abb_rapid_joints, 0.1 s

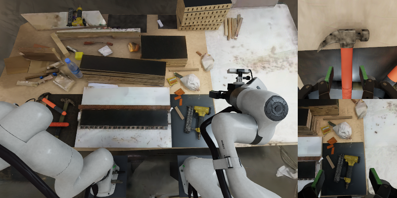R joints -3 -63 -8 -160 -3 126 -6, 352 -338 407, 50 1 -87, 1 -100 0, 90. L joints 37 20 21 -130 -17 141 -17, 275 706 54, 0 -13 -99, 100 0 -1, 57. Camera 53 12 1137, 34 -1 -94, 0 -100 1
T_ROB_R: MoveAbsJ [-2.9,-63.0,-7.6,-159.8,-2.9,126.5,-5.8], vmax, fine, tool0;
T_ROB_R: g_MoveTo 90.4;
T_ROB_L: MoveAbsJ [37.2,20.4,20.8,-129.7,-17.2,141.3,-17.0], vmax, fine, tool0;
T_ROB_L: g_MoveTo 57.3;

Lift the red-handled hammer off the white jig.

T_ROB_L: MoveAbsJ [38.5,24.2,19.2,-129.1,-19.5,145.2,-13.8], vmax, fine, tool0;
T_ROB_L: g_MoveTo 57.9;
